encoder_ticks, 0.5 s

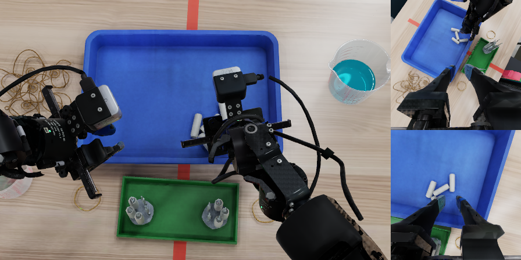R joints 29 14 -50 57 37 -16 -40, 357 -72 34, 45 13 -88, 27 -96 0, 22. L joints -22 -51 46 99 -46 -24 39, 285 90 150, 32 -56 -77, -86 -50 1, 20. Camera 53 -39 900, 32 2 -95, 7 -100 0
2375,2203,1479,2702,2473,1870,1589,22,1792,1465,2570,3171,1529,1772,2497,20

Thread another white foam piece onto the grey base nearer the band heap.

2390,2172,1481,2622,2475,1891,1628,21,1792,1465,2570,3171,1529,1772,2497,20
